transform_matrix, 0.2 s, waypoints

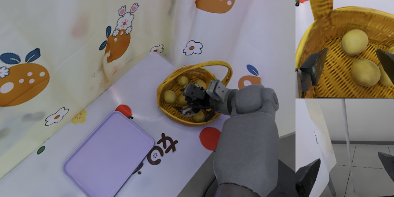R 424 -335 203, 93 26 -28, 26 -96 -1, 88. L 572 94 83, 64 10 -76, 30 -94 14, 73. Camera 449 386 753, 28 -29 -91, -72 -69 -1
right matrix: 0.272 0.263 0.925 0.424 0.062 -0.965 0.256 -0.335 0.960 -0.013 -0.279 0.203; gripper: 0.088
left matrix: 0.703 0.300 0.645 0.572 0.316 -0.944 0.095 0.094 0.637 0.137 -0.758 0.083; gripper: 0.073

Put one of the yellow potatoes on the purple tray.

left matrix: 0.702 0.303 0.645 0.573 0.320 -0.943 0.095 0.089 0.637 0.140 -0.758 0.076
